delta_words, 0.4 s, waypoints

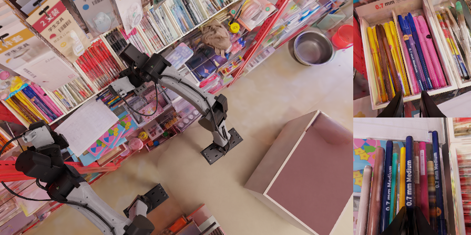R -214 780 285, -67 72 -19, -58 -34 74, 8. L -451 705 120, -50 36 79, 87 21 45, 18. Camera 802, 0 98 22, 100 0 0

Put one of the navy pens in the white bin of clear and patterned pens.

R right 5 up 15 near 2 tipaway 1 tipleft 1 close 8 L right 0 tipaway 0 close 1
